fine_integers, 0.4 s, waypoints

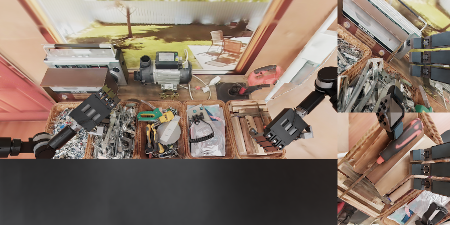R 290 -496 114, 38 -7 -92, 8 -99 11, 46, tips -113 -63 133, -112 -116 134, -87 -133 133, -65 -154 126. L 409 286 173, 49 25 -83, 87 -15 46, 46, tips -113 64 132, -111 115 132, -88 136 133, -65 155 125. Base. Head 0 63. Camera 42 0 864, 45 -1 -89, 0 -100 1
29017,-49558,11372,29858,1601,5815,4603,-11271,-6265,13255,-11200,-11575,13419,-8686,-13349,13281,-6467,-15401,12624,40947,28640,17276,21178,19438,8328,4640,-11278,6377,13214,-11075,11534,13199,-8784,13610,13255,-6458,15505,12522,0,0,0,3,11000

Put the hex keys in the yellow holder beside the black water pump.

28893,-47937,20168,29852,1653,5841,6003,-11282,-5910,13492,-12056,-12617,13616,-9667,-14643,13567,-7263,-16531,12865,40965,28636,17291,21174,19440,8328,4552,-11297,6380,13210,-11025,11473,13187,-8741,13554,13246,-6411,15438,12511,-1,0,1,0,10998
